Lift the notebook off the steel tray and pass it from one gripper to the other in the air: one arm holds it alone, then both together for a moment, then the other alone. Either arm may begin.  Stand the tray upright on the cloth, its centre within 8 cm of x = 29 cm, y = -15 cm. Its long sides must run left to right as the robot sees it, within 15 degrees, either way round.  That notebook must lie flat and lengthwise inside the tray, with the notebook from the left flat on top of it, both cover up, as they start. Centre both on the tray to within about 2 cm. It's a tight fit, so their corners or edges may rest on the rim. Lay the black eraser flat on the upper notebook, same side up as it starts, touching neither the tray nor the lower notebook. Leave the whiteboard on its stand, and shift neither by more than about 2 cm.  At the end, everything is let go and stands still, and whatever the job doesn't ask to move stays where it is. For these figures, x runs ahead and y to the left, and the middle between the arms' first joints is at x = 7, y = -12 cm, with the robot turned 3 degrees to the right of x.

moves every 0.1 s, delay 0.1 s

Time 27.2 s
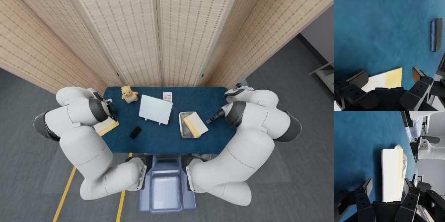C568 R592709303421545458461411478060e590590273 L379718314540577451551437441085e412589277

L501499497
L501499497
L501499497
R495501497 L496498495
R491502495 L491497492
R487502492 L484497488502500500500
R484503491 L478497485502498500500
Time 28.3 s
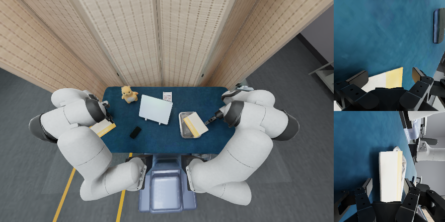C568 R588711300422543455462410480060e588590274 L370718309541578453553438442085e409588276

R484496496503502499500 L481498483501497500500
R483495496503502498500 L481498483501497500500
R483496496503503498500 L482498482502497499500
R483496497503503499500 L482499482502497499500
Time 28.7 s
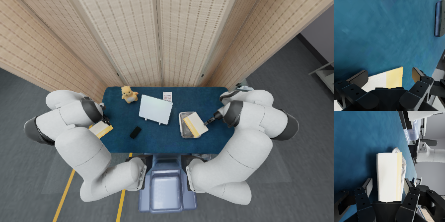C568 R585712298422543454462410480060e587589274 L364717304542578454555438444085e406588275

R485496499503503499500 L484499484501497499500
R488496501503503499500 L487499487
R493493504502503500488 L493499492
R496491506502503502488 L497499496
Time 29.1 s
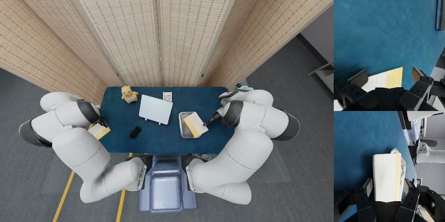C568 R583712296423543453462410480060e586588274 L359717299544578456557438446085e403588273

R498489507501504503477 L502493501
R499487508500504504488 L504487503
R500487508499504505477 L510471507
R500488509499503506488 L516456512
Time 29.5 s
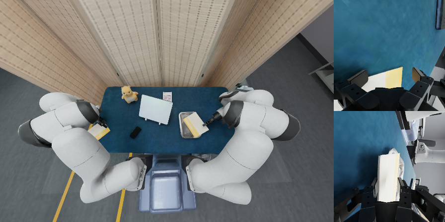C568 R583711296422541453464409481036e586588274 L358717299544578456557438446085e403588273

R500490508499503506477 L532437512498500497460
R499493508498503506488 L546424511496500496460
R497494507498503506477 L558417506494500494460
R495495506498503506488 L565417501493500493470
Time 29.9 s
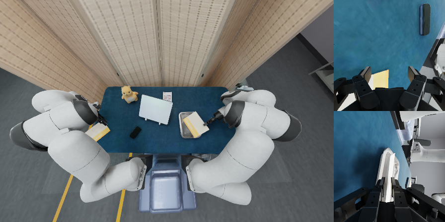C568 R584707296420537453468407482012e588588273 L365703302547575454554434447063e407582269

R495496506498503505489 L568419496492500492485
R497501508500503503494 L569422494492500492500
R498496507499503503495 L569424494492500492500
R497489506499503504495 L570426494492501492500
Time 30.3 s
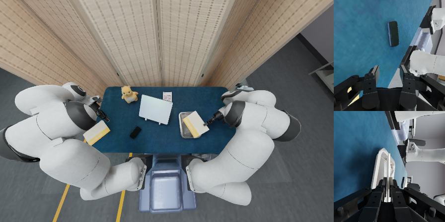C568 R583705296418533453471405484005e589589273 L383681302553566447548425454040e414572263

R496470503497502507495 L574430496491501491500
R496453501496502509495 L578434498491500490500
R485435495495501510495 L584443503490499489500
R474422489494499509495 L589450506489499487500
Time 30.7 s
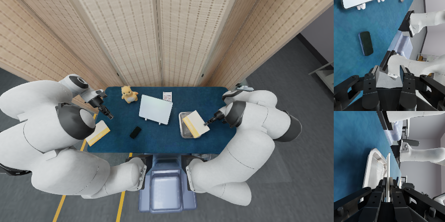C568 R582699295416525451479403487005e589588273 L402661302557556439540417461040e420566257

R458417483494497508495 L592460508488499486500
R444416476495495506495 L594467510488500486500
R433420471496494505495 L595475513487500486500
R427423467496493504495 L594481515487500486500
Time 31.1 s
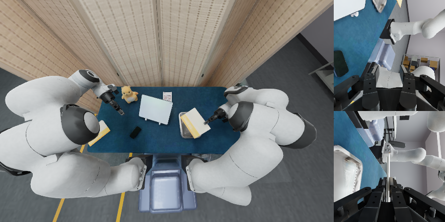C568 R573678292416512447490401493005e585580267 L428650305562541433529409471040e424565257

R423429468496493503495 L591487517486500485500
R421433471496494503495 L588491518486500485500
R422444477496496503495 L581492518486500486500
R425453482496496502495 L574491519487501487500
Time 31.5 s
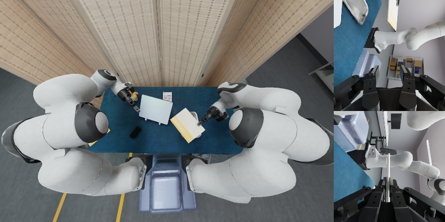C568 R552658285421505439497400496005e576568256 L455648309566524429517403483040e429568261

R432465487496497501495 L563489519489501489500
R438473490496497501495 L555487518490501490500
R448480493497498500495 L545487516492501491500
R455484494497499500495 L539486515493500492500
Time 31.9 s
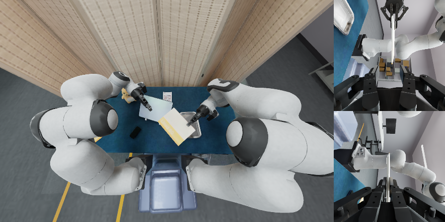C568 R533649282425501433501400498005e569562250 L475648312567509426507400494040e433573268

R466487496 L530487513494500493500
R473489496 L523487511495500495500
R482491497499502498495 L515488508497500496500
R488492497499503497495 L510488507498500497500
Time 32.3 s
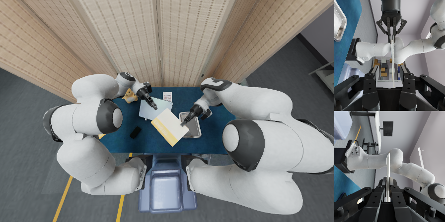C568 R524646282428498431503400500005e566562250 L482648314567503426503400499040e435576271

R491493497499503497495 L507488506498500497500
R492494497499503497495 L507487505498500497500
R492494497500503497495 L507488505498500497500
R492494497500503497495 L507488505498500497500
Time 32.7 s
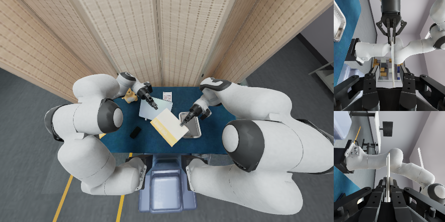C568 R523646282428498431503400500005e566562249 L483647314567502426502400499040e435576272

R492494497500503497495 L507488506498500497500
R492494497500503497495 L507489506498500497500
R492494497500503497495 L507489506
R493495497500503498495 L507489506
R495496497 L507489505
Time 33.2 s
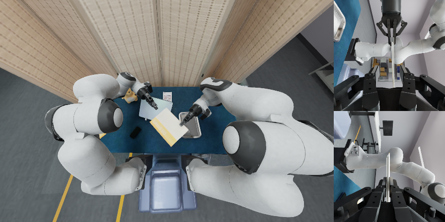C568 R522645282427499432502400500005e566561248 L483647314567502426502400499040e435576272

R497498498 L507488505
L506491504
L505492504
R500502501 L505493503
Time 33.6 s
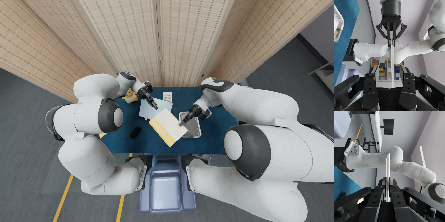C568 R521644281426500432501400500005e565560246 L483646315567501426501400500040e435577272

R500501501 L505493503
L505493503
L505493503
R501501502 L505493503
R501501502 L504495502
L503497502
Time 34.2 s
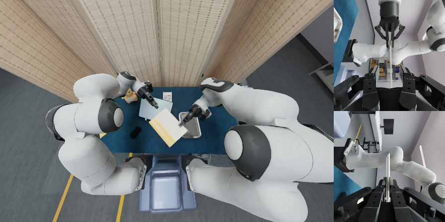C568 R521644281426500433501400500005e565560246 L484645315567500426500400500040e435577272

hold
hold
hold
hold
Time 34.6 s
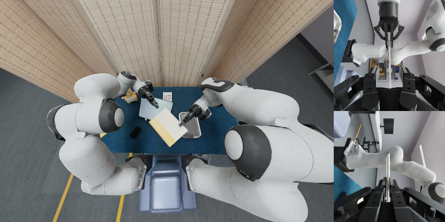C568 R521644281426500433500400500005e565560246 L485645316567499426500400501040e435577272

L505500496
L511500491
L519500484
L525500477
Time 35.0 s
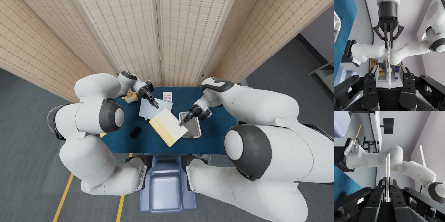C568 R522644281426500433500400500005e565560246 L486644315567499425499400501040e436577272

L526501474
L525500472501499502500
L521498471502498502500
L519497471503498502500
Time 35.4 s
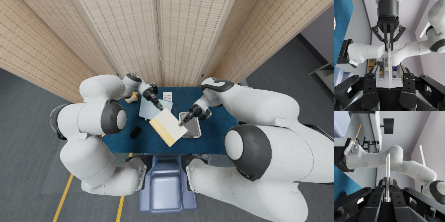C568 R522644281426500433501400500005e565560246 L493645311565497424498400503040e438576271

L515497474503497502500
L512498476503497502500
L507498481503497502500
L504499486503497501500
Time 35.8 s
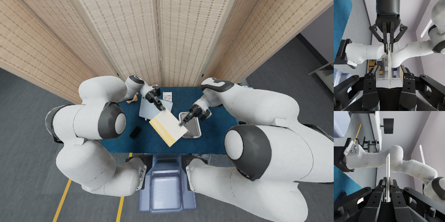C568 R521644281426499433501400500005e565560246 L498645306564497424499400503040e440573268

L502500490503497501500
L501500491503497501500
L501500492503497501460
L501500492503497501460
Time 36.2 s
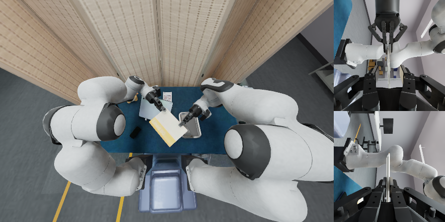C568 R521645281426499433501400501005e565560246 L498644305565497424499400503040e440572267

L501500492503497501461
L501500492503497501475
L501500491503497501489
L500498491502498500495
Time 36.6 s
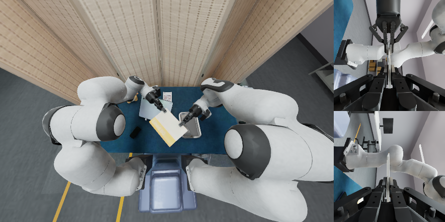C568 R521645281426499433501400501005e566560246 L498645305565499424500400502005e440572267

L500499491501499500495
L501499491501499499495
L501500492
L501500492
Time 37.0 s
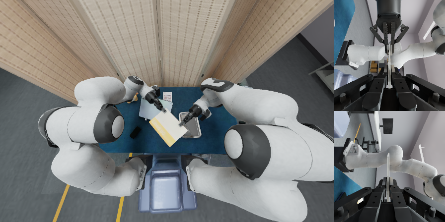C568 R521645281426499433501400501005e565560246 L498645305566500425501400500005e440571265

L501500492
L501500492
L501500492
L501500492
L501500492
L502500492
R500500501501500500517 L502500492
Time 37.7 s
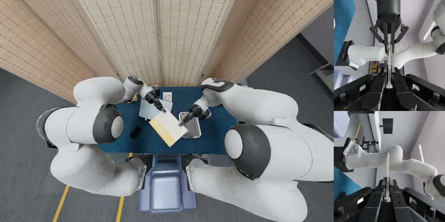C568 R521645281426499433501400501005e565560246 L498645304567501426501400500005e440570265

R500500501501500500517 L502500492
R500500501501500500517 L502500493
R500500500500500500505 L501500494
L500499498
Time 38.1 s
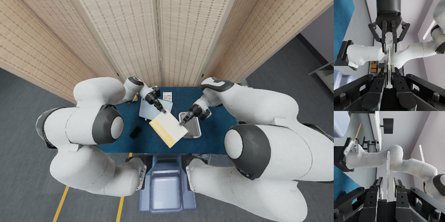C568 R521644282426499433501400500022e565560246 L498645303567500425500400501005e440570264

R500501498
R500501498
R500501498
R500501498
R500501498
R500501498
R505501503500500500518
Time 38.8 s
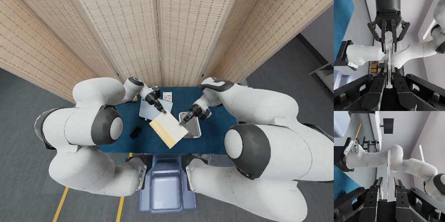C568 R521644282426499433501400500022e566560246 L499644302567500425500400500005e440569264

R510500507500500500518
R522500519500500500517
R534500530
R540503537503497498500
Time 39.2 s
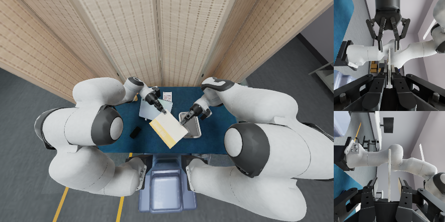C568 R523645284425499434501400500040e566561248 L499644302567500425500400500005e440569264

R542507539506493497500
R534513535512489494500
R525516531516485493500
R517520530521482491500
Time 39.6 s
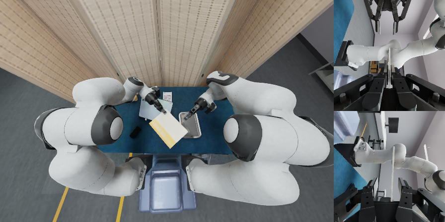C568 R533647295426506433498400493040e569565254 L498644303567500426500400500005e440569264

R512524531525480489500
R510526533528479488500
R510526534529478487500
R512528535530478487500
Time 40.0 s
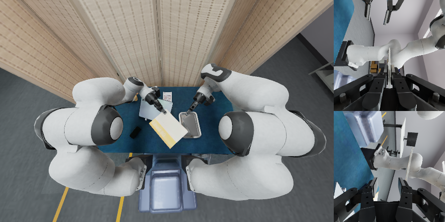C568 R535654304439529427491405470040e567567257 L498644303567500426500400500005e440569264

R514529536529479487500
R514532536529479488500
R515534536529480488500
R515537536529480488500
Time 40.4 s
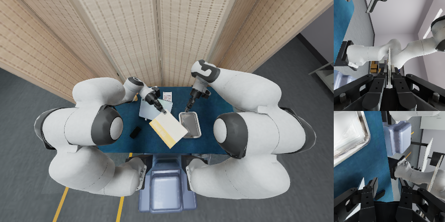C568 R537664314458557430488420442040e563567258 L498644303567500426500400500005e440569264

R515539535529480487500
R514541533528480487500
R514543530527480488500
R513540526525481489500
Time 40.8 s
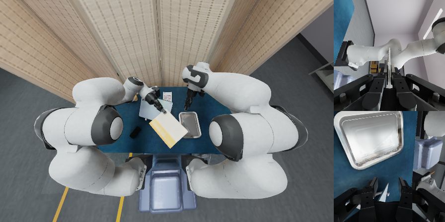C568 R539678326477579444492441420040e559567258 L498644303567500426500400500005e440569264

R513537524524483489500
R513532521521485490500
R512529519519486491500
R511527514516488493500
